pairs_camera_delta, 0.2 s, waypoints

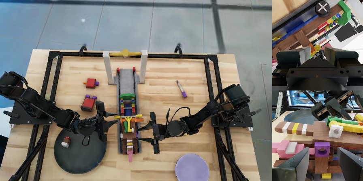R 17 205 939, -97 15 19, -7 -91 40, 37. L -101 130 958, 83 -15 53, -4 -98 -20, 29. Camera 1037, 2 -40 -92

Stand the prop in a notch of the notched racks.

R: position x=-5 y=+1 z=+0 rotation rx=+0.5 ry=-0.1 rz=-0.2 grip=-3 | L: position x=+4 y=+0 z=+2 rotation rx=+0.2 ry=+0.1 rz=+0.2 grip=-4
